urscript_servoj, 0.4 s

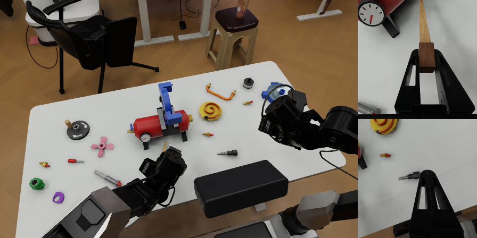R joints 37 80 -77 58 -27 59, 240 -255 221, 65 -12 -75, -42 -88 -22, 0. L joints -54 102 -46 -7 30 1, 279 77 80, 75 -21 -62, -53 -76 -38, 16. Camera -51 109 805, 55 -16 -82, -27 -96 0
servoj([0.6393, 1.4019, -1.3356, 1.0045, -0.4767, 1.0345]) # right
rq_move(255) # right
servoj([-0.9377, 1.7776, -0.7971, -0.1304, 0.5167, 0.0192]) # left
rq_move(213) # left

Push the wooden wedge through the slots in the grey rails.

servoj([-0.8612, 1.7218, -0.9482, 0.1163, 0.3161, 0.2992]) # left
rq_move(255) # left
